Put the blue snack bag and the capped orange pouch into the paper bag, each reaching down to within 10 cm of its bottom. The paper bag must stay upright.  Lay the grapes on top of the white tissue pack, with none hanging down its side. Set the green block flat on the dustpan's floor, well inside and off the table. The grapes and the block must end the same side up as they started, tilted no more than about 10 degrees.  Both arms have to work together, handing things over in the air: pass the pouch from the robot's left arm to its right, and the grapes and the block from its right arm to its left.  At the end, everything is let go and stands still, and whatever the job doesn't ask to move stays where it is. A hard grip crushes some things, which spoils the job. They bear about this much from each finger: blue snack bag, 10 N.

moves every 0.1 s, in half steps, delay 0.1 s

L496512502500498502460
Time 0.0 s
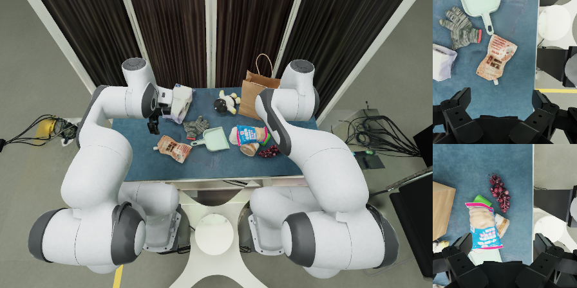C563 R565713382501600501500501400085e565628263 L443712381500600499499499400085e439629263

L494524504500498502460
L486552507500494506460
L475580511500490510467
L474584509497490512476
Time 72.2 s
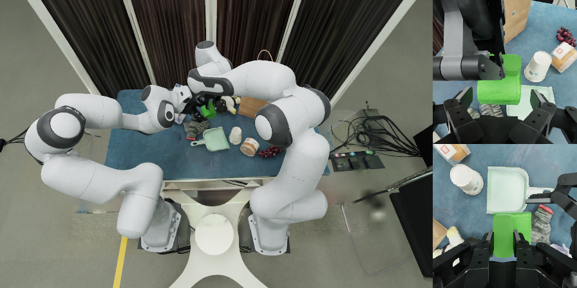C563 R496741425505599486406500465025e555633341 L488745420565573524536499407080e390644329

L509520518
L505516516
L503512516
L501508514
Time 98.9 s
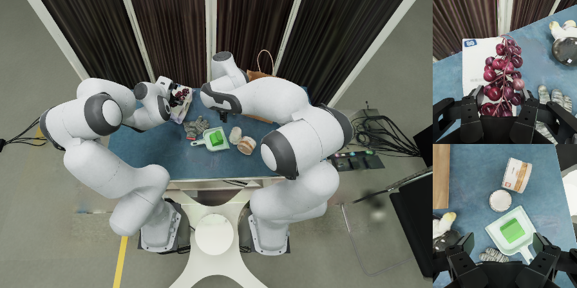C563 R517737409512599491472495404080e556623316 L450753445525582551590499457049e415632335

R597540435499544474500 L481490521502480502490
R591558440499532480500 L494488510502488500490
R583568450499520486500 L496492504500492500490
R570568461500512490500 L496494502500494500490
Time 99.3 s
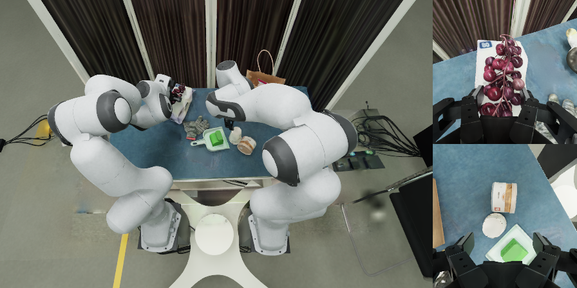C563 R527742401519597487453497412080e557622312 L447753448520582553594500465049e419632337

R555558473502508492500 L498494500
R545550480504504494500 L500494500
R539544486504502494500 L502496500
R535542490
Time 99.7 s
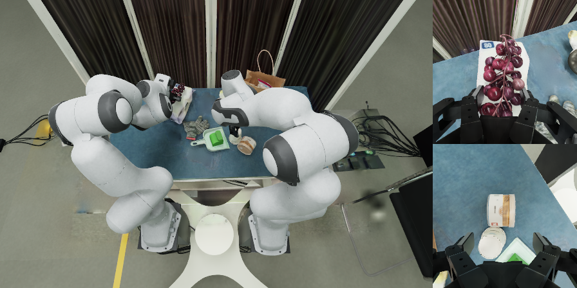C563 R533749396521597486449498414080e557622312 L446752449519582553594499467049e420632337

R533538490
R528536491
R528536493
R526534495
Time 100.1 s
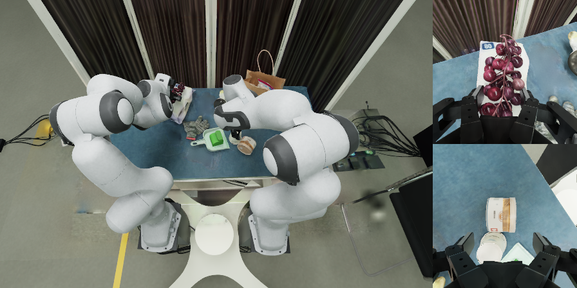C563 R535753395522597487449499414080e557622312 L447752449519582554595500467049e421631337

R526536495
R524534497
R522528497
R520524499
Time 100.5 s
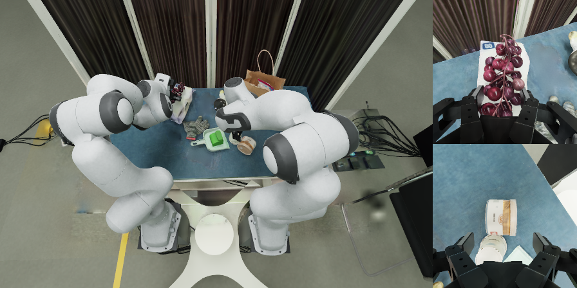C563 R537755394522597487449500414080e558622313 L446752449519582554595500468049e421631337

R518520499
R518518501
R518518501
R518518501
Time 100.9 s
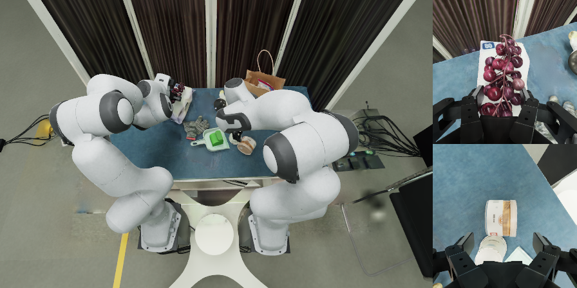C563 R537756394522597487449500414080e558622314 L446752449519582554595500468049e421631337

R514516499
R510512498
R504506500
hold
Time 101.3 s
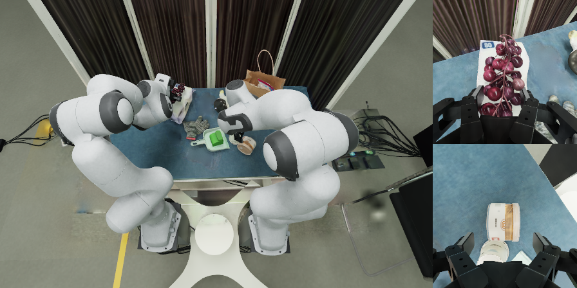C563 R539758394523596487449500414080e558622315 L446752448519582553595500467049e421631337

hold
R498496500
hold
hold
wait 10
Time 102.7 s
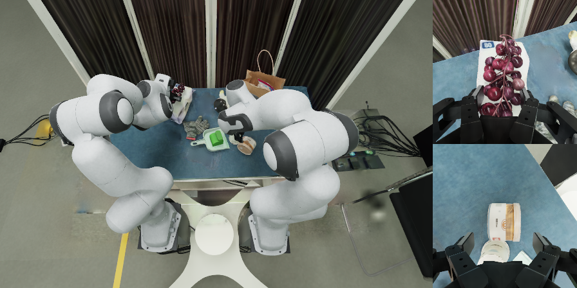C563 R539758394523597487449501414080e558622315 L446752448519582553595500467049e421632337

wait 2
L500510502
L500524502
L500538504
L500550504
L500546504
L502540506
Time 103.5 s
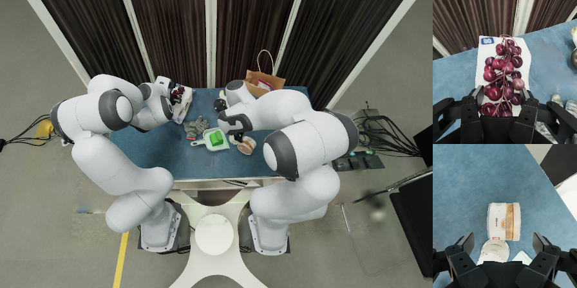C563 R539758394523597487449501414080e558622315 L446756448519582554595500467049e419633340

L500524508
L499512512
L500508510
L500506508
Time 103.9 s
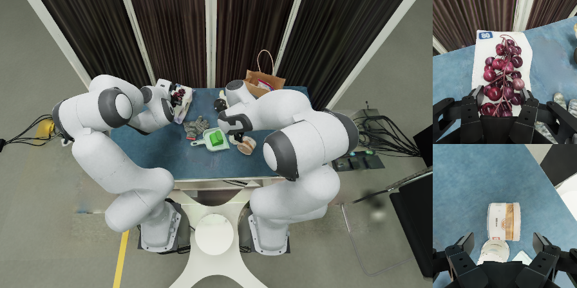C563 R539758394523597487449501414080e558622315 L447760448519582554595500467049e418636343

L500506508500500502529
L500506508500500502529
L500506506500500502529
L500504504500500502521
